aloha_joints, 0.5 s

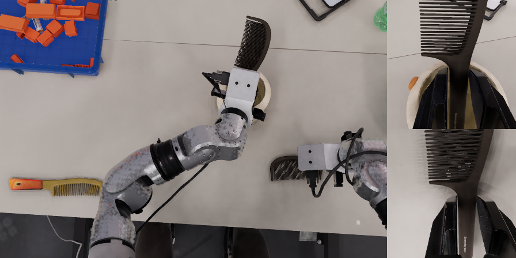R joints -58 -70 65 -2 0 25 70, 266 -228 18, 0 0 -100, 99 11 0, 19. L joints -63 18 -48 9 -79 28 56, 396 -31 110, 81 -22 -54, -20 -98 9, 19. Camera 142 47 835, 20 2 -98, 11 -99 0
[-1.093, 0.321, -0.831, 0.150, -1.374, 0.491, 0.973, 0.23, -1.005, -1.227, 1.137, -0.027, 0.006, 0.437, 1.218, 0.23]

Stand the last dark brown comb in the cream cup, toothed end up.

[-1.081, 0.320, -0.838, 0.151, -1.365, 0.483, 0.970, 0.00, -1.000, -1.226, 1.140, -0.020, 0.007, 0.429, 1.218, 0.00]
